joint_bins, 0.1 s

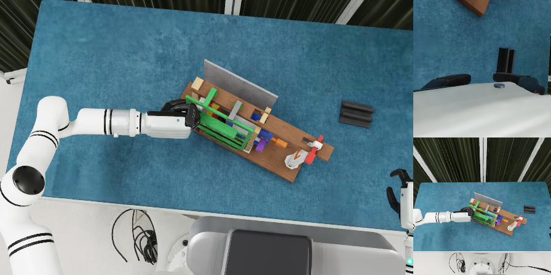R joints 2 -65 4 -93 -90 86 -4, 335 -415 196, 51 30 -81, 84 2 54, 27, tips -9 77 132, -8 127 138, -15 90 84, -33 89 79, -52 94 76. L joints -57 -87 -8 -36 140 85 34, 476 84 225, 84 -37 -40, -40 -92 -1, 9, tips -8 76 132, -5 111 139, 6 84 87, 23 85 82, 42 91 79. Camera 202 15 1118, 21 2 -98, 10 -99 0

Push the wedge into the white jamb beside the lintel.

128 128 128 128 128 128 128 80 128 128 128 128 128 128 128 128 128 128 128 128 128 128 128 128 126 128 130 128 129 128 0 128 128 128 128 128 128 128 128 128 128 128 128 128 128 128
